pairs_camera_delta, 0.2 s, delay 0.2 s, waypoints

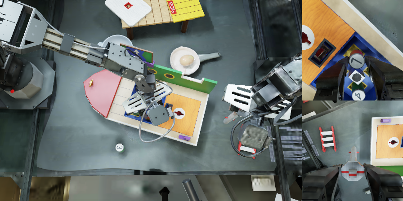R 246 29 629, 0 31 95, -94 -31 10, 38. L -2 43 788, 13 57 81, -88 44 -16, 26. Camera 825, 1 -30 -95

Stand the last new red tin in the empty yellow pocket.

R: position x=+0 y=+1 z=+0 rotation rx=+0.6 ry=-0.3 rz=-0.5 grip=-10 | L: position x=+2 y=+4 z=+12 rotation rx=+0.0 ry=+2.5 rz=-1.2 grip=-11
